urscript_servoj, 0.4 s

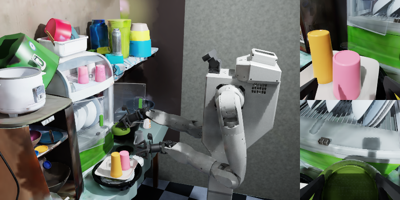R joints -21 -6 27 98 -31 -47 -32, 718 -20 297, 89 11 -43, 12 -99 0, 70. L joints -13 3 -23 -109 1 8 -45, 534 136 200, 92 37 -7, 38 -93 1, 89. Torso joints -166. Base. Head -7 36. Camera 7 1618 1116, 27 -90 -34, -96 -29 0
servoj([-0.3715, -0.1111, 0.4692, 1.7140, -0.5353, -0.8184, -0.5545]) # right
rq_move(56) # right
servoj([-0.2265, 0.0525, -0.3938, -1.9043, 0.0194, 0.1426, -0.7829]) # left
rq_move(2) # left
set_torso([-0.166])
set_base([0.000, 0.000, 0.0000])
set_head([-0.1232, 0.6303])

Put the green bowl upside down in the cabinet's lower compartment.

servoj([-0.4122, -0.1350, 0.5035, 1.6924, -0.5939, -0.8080, -0.5800]) # right
rq_move(97) # right
servoj([-0.2282, 0.0525, -0.3918, -1.8913, 0.0201, 0.1300, -0.7807]) # left
set_base([0.000, 0.000, -0.0003])
